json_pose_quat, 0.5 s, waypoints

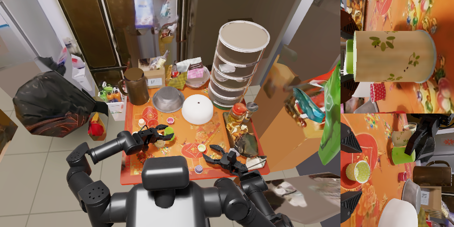R 375 -265 44, 67 66 -34, 71 -71 1, 72. L 517 -39 77, 44 -76 -49, 86 50 0, 64. Camera -142 -22 1224, 57 -2 -82, -6 -100 -2
{"right": {"position": [0.375, -0.265, 0.044], "rotation": [0.218, -0.756, -0.315, -0.531], "gripper": 0.072}, "left": {"position": [0.517, -0.039, 0.077], "rotation": [0.438, 0.429, 0.748, -0.254], "gripper": 0.064}}

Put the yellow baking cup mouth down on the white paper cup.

{"right": {"position": [0.403, -0.238, 0.029], "rotation": [0.217, -0.756, -0.316, -0.531], "gripper": 0.059}, "left": {"position": [0.516, -0.039, 0.066], "rotation": [0.438, 0.432, 0.747, -0.254], "gripper": 0.062}}
